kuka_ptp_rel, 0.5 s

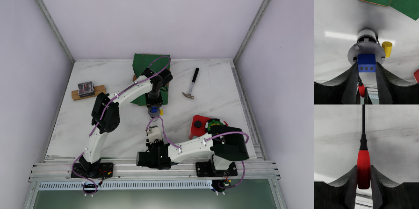R joints 89 95 51 -30 50 64, 113 -7 59, 77 16 -62, 28 -96 9, 23. L joints -45 126 116 -74 -9 -53, 306 2 112, 19 5 -98, 15 -99 -2, 30. Camera -184 -6 960, 51 -1 -86, -1 -100 0

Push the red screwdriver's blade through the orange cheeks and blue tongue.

R: PTP_REL {A1 -3.52, A2 -0.86, A3 -1.97, A4 7.37, A5 0.05, A6 -7.22}
R: GRIP(0.4)
L: PTP_REL {A1 0.05, A2 -0.05, A3 -0.08, A4 0.11, A5 0.07, A6 0.04}
L: GRIP(0.0)
